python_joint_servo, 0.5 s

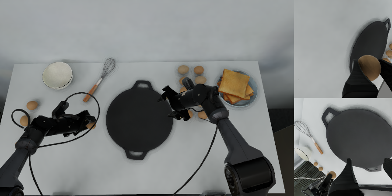R joints 13 101 -74 32 56 46, 355 -114 150, 12 50 -86, -71 -56 -42, 62. L joints 1 89 -45 -51 41 6, 312 191 105, 30 -50 -82, 42 -70 58, 40. Camera 67 -48 985, 36 1 -93, -2 -100 -1
right.servo_j([0.230, 1.754, -1.299, 0.560, 0.975, 0.798])
right.gripper.move(0.062)
left.servo_j([0.025, 1.550, -0.781, -0.891, 0.716, 0.099])
left.gripper.move(0.040)

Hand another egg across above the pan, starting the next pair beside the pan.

right.servo_j([0.364, 1.990, -1.496, 0.893, 1.089, 1.189])
right.gripper.move(0.064)
left.servo_j([-0.336, 1.729, -0.916, -1.387, 0.590, 0.540])
left.gripper.move(0.036)
